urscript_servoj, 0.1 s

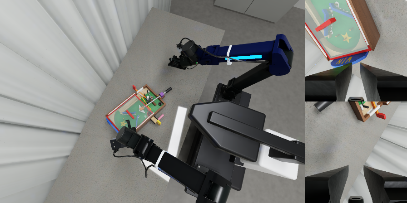R joints -3 80 44 -11 -1 61, 372 -256 203, 66 3 -75, 67 43 60, 28. L joints -7 103 72 -30 1 -45, 433 196 195, 46 -6 -89, -54 77 -34, 13. Camera 303 190 962, 11 -26 -96, -92 -39 0
servoj([-0.0469, 1.3886, 0.7722, -0.1940, -0.0174, 1.0637]) # right
rq_move(169) # right
servoj([-0.1216, 1.7989, 1.2564, -0.5229, 0.0150, -0.7892]) # left
rq_move(215) # left

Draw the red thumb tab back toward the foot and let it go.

servoj([-0.1519, 1.1490, 0.5659, -0.0941, -0.0884, 0.8417]) # right
rq_move(166) # right
servoj([0.0270, 1.5585, 0.9758, -0.3206, 0.1066, -0.7965]) # left
rq_move(186) # left
